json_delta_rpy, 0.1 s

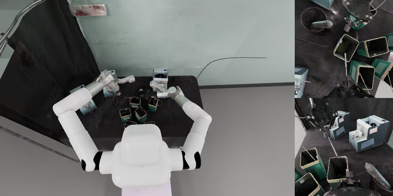R 537 0 153, 13 92 -36, 98 -16 -7, 0. L 495 132 200, 1 -34 -94, -91 -40 14, 2. Camera -128 -20 1319, 48 -2 -88, -1 -100 1

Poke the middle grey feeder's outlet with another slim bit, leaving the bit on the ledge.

{"right": {"position": {"x": -0.6, "y": 0.0, "z": -0.6}, "rotation": {"roll": 0.1, "pitch": 0.1, "yaw": 0.0}}, "left": {"grip": 0.00}}
